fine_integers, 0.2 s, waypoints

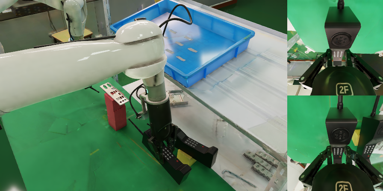R 392 -322 105, -2 -25 -97, 100 0 -2, 37. L 393 325 105, 0 32 -95, -100 2 1, 37. Camera 2 -675 817, 49 59 -64, 77 -64 -1
39186,-32216,10496,20923,20994,-2916,3712,39309,32520,10480,-20270,20665,3434,3706

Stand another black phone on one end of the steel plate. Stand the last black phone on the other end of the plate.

39038,-30862,12474,20946,21007,-2810,2392,40004,31982,12399,-20363,20629,3365,2374
